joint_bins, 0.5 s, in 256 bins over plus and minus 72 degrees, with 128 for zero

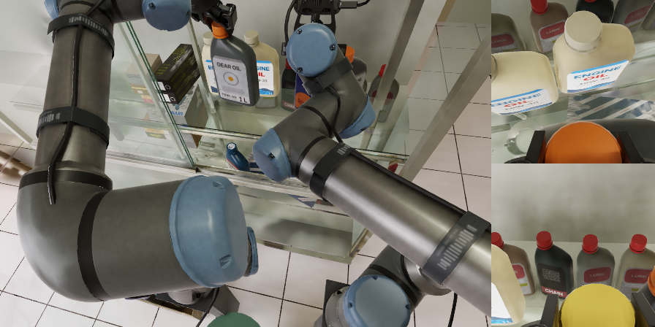R joints -34 -71 -117 -41 49 36, 511 -23 642, 82 4 -58, 5 -100 1, 46. L joints -69 -76 -92 -78 75 30, 515 210 683, 45 -11 -89, -22 -97 1, 45. Camera -131 -64 1102, 51 22 -83, 25 -96 -10

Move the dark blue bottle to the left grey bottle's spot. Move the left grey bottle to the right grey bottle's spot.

117 104 135 157 148 105 17 136 131 116 136 127 129 15
